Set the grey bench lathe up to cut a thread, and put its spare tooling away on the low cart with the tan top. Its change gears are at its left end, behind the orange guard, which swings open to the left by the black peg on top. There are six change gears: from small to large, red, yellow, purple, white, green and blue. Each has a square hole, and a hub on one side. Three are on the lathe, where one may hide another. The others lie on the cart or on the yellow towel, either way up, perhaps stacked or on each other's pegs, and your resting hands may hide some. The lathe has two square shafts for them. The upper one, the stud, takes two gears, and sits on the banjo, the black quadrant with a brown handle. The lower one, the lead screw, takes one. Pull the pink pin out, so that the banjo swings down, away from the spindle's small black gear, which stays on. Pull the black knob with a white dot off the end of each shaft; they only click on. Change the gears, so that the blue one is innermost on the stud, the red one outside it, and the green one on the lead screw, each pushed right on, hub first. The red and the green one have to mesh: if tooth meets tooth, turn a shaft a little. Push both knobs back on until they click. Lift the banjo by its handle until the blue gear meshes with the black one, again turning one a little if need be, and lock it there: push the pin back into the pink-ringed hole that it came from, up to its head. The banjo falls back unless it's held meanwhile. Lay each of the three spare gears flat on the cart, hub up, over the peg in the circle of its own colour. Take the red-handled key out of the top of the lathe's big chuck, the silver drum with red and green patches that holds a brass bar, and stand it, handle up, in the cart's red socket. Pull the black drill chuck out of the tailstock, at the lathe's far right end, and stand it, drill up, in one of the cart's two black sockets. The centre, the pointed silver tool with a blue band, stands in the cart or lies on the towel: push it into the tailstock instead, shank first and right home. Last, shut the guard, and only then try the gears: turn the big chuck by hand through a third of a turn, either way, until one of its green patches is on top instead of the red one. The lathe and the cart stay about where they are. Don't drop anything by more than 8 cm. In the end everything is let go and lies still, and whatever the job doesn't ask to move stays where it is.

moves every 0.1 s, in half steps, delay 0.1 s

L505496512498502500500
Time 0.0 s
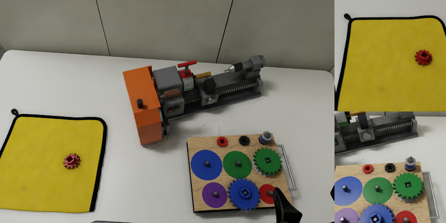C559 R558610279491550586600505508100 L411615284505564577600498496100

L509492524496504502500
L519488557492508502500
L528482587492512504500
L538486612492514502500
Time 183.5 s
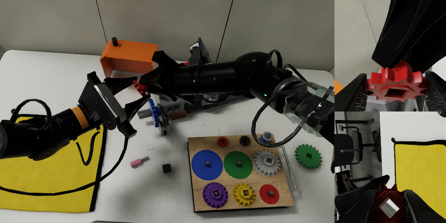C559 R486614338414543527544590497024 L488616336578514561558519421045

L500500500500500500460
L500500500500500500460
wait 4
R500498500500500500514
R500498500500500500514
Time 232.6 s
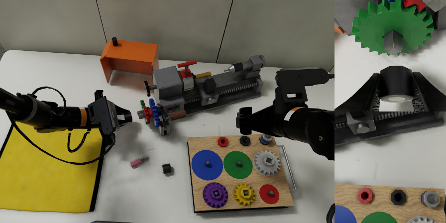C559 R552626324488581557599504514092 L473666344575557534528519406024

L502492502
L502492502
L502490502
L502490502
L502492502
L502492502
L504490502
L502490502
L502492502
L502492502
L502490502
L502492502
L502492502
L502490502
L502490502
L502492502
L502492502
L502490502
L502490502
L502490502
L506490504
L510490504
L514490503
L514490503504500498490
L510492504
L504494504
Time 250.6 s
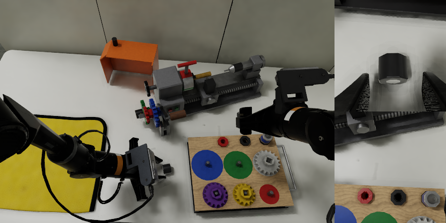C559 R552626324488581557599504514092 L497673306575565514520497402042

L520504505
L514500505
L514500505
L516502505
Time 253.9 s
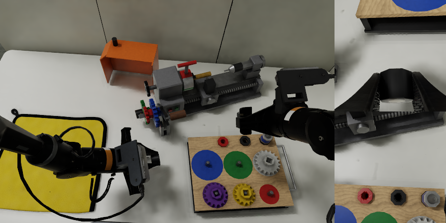C559 R552626324488581557599504514092 L492660311577558527520517404024

L418456580571486513490
L431474600571484521490
L435486609569482527490
L455498594555484527490
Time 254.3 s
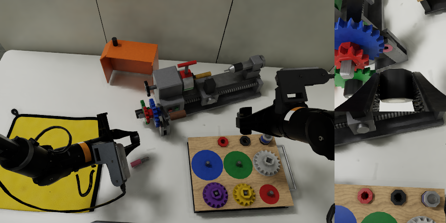C559 R552626324488581557599504514092 L479654324571547552523555419024

L474502579541486526490
L496498550525490515490
L509498528512494507490
L510500509
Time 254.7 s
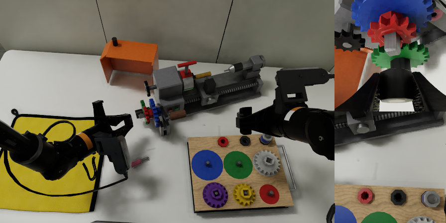C559 R552626324488581557599504514092 L475654336561543566520573435024

L506500504
hold
hold
hold
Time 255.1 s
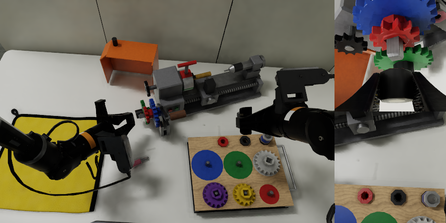C559 R552626324488581557599504514092 L476654337560542568519575437024

L504502502500502498490
L504502502
L508502502
L510500504
L514498503
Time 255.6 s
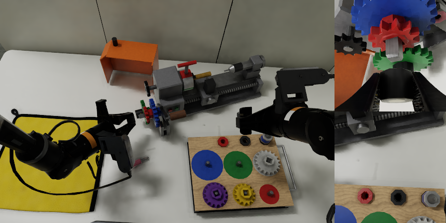C559 R552626324488581557599504514092 L476655338561542568519575437024

L516498503
L512500501
L506504502
L504506500
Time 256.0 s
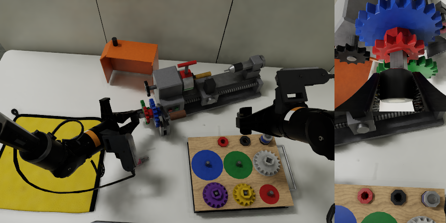C559 R552626324488581557599504514092 L479654338562540568520576438024

L504506500
L506506500
L506504500
L508502500
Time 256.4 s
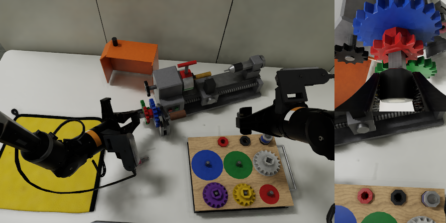C559 R552626324488581557599504514092 L479654339561541568520575437024

L510502502
L514502503
L518500505
L520500505
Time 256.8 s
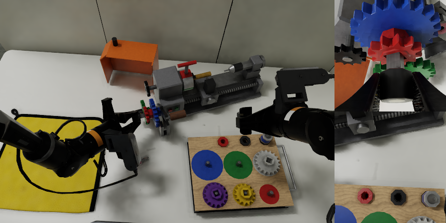C559 R552626324488581557599504514092 L480655339561541568520575437024

L524500507
L522500505
L518500505
L518500503
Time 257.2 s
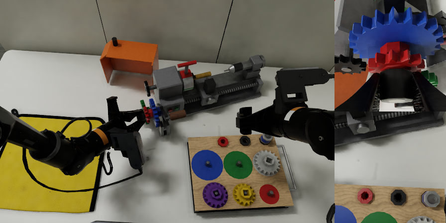C559 R552626324488581557599504514092 L483655340561541568520575437024

L520498505
L522498505
L500500500500500500490
hold
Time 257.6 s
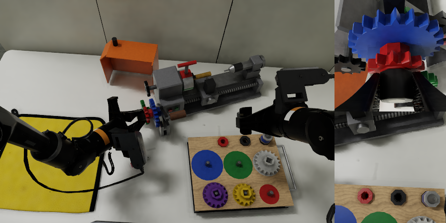C559 R552626324488581557599504514092 L483655340560541568520575437024

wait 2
R492502504496508506495
R482502509495514512495
R459506518485534527484 L502500500500500500519
R441514525478548539487 L502500500500500500519
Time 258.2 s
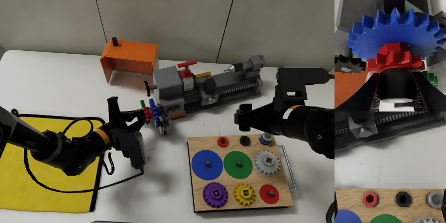C559 R550625326487581558599510508084 L483655340560541569520575437026

R427520526472562545480 L496496492500500500514
R419524524468568548485 L489492485
R415528518468572546479 L472484465
R411530514468572542485 L457472450498500498500
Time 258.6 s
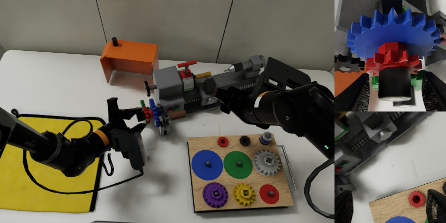C559 R537627330484584551590533472057 L482655338560542568520575437042

R408532509470574538487 L457482440486500491500
R406534507470576536493 L463496438471500483500
R408534501472576531500 L475522439453498474494
R408536495473574529500 L483540439439496471494
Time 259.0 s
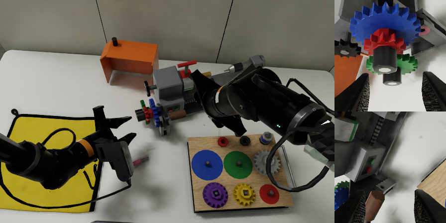C559 R523630332484588545565544438041 L477652330561544566523570433042

R429532491479558521500 L483552433427492472493
R452526492485544513500 L478558429421490474500
R480518493490524504500 L474558425421488480500
R496514496494510498500 L470556425423486484500
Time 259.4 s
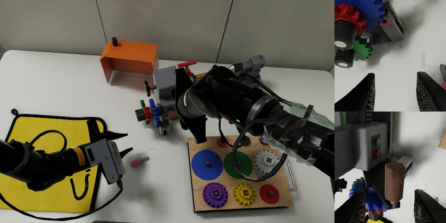C559 R509634331485590540531543415040 L475658321567553552536538415033

R504512496496502496500 L473546437437488491500
R504512496496500494500 L477536449454492496500
R504512496496500494500 L484524467472496501500
R504512496496498494500 L487516481484498503500
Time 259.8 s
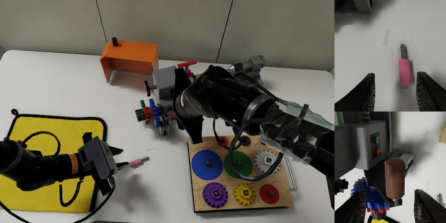C559 R508634331486591540526542413040 L472664311569563535544502410033

R504512496498498494500 L489512487492498502500
R506510496498498494500 L492508490
R504512496496498494500 L492508490
R504512496496498494500 L492508492
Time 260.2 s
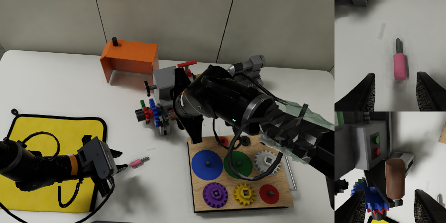C559 R508634331486591540526542413040 L471665310569564534545499411033

R504512496496498494500 L492506492
R506512496496498494500 L492506492
R506512494496498494500 L492506492
R506512494496498494500 L492506492
R506512496498498494500 L492506492
R506512496498498494500 L492506492
R504512494496498494500 L496504494
R504512494496498494500 L498502496
R504512494496498494500
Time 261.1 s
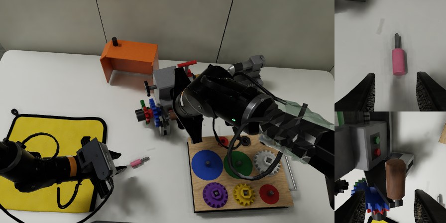C559 R508634331486591540527542413040 L470665309568565533545498411033

R504510494
R504512496
R504512496
R504512494
R504512494
R504510496
R504512496
R504512494
R504512494
R504512494
R504512494 L504506500
R504512494 L510512502
R504510496 L520522507
R504506498 L529526513
L533524516
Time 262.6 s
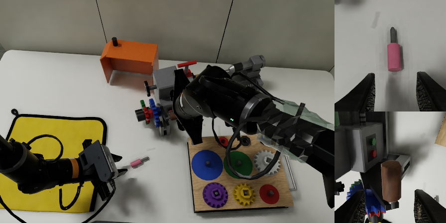C559 R508635331488592538527540413040 L471669308567567532545497411033

L531518519
L527512517
L523510515
L521508515
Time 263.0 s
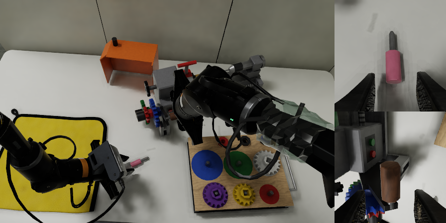C559 R508635331488592538528540413040 L475672310567567532545497411033

L519506513
L519506513
L519506513
L517504511
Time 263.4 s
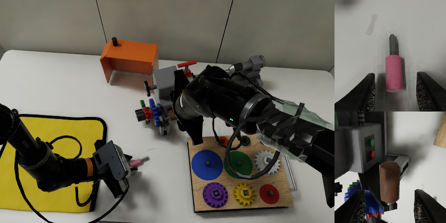C559 R508635331488592538528540413040 L477675311567567532545497411033

L512500509
L510496508
L508496508
L508496508
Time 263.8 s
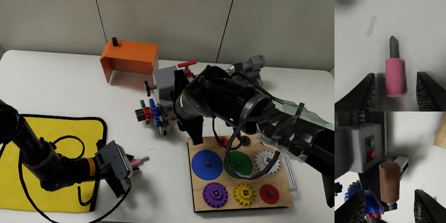C559 R508635331488592538528540413040 L478675311567567532545497411033

L508496508
L508496508
L508496508
L506496506
L504498502
hold
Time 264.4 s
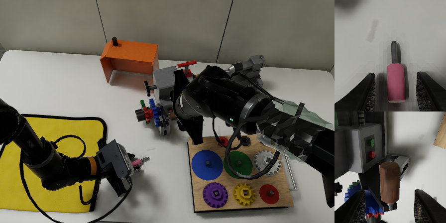C559 R508635331488592538528540413040 L478675312568566533545498411033

hold
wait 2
R498510504
R496520508
R493536516
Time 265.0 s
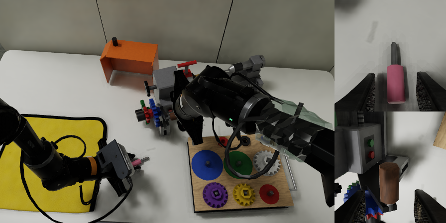C559 R508636331489592538529539413040 L479675312568566533545498411033

R491546522
R493544520
R497536516
R498522508502502504483
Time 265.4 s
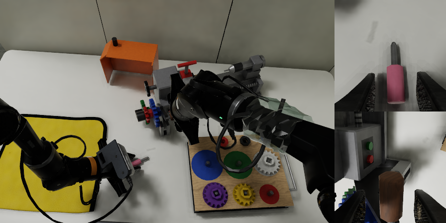C559 R507642333489592538530539413040 L479675312568566533545498411033

R500512504502504504483
R502506502502504502492
R502504500
hold
